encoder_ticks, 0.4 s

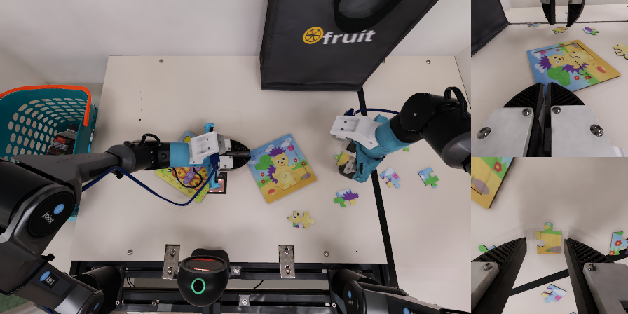R joints -9 99 -62 3 58 -72, 301 -315 28, -1 5 -100, 90 -44 -3, 51. L joints -23 121 -51 74 -57 -25, 311 -46 20, 12 -91 -39, -99 -12 -2, 4. Camera 143 -26 585, 28 1 -96, 1 -100 -1
1942,3175,1344,2085,2714,1224,51,1785,3425,1468,2890,1402,1761,4

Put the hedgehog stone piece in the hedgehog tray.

1935,3181,1342,2084,2704,1189,52,1785,3437,1480,2903,1450,1758,3
